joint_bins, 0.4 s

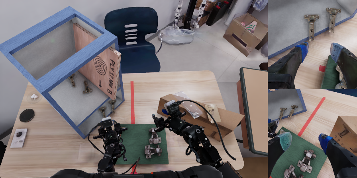R joints -6 45 -14 112 49 5 -33, 309 -109 205, 67 51 -53, 51 -84 -16, 49. L joints 6 -1 19 77 -12 33 6, 324 132 65, 83 23 -51, 27 -96 0, 40. Camera -2 1 925, 52 0 -85, -2 -100 -1

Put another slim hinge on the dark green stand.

138 133 134 124 141 144 128 136 112 135 121 108 125 133 122 109
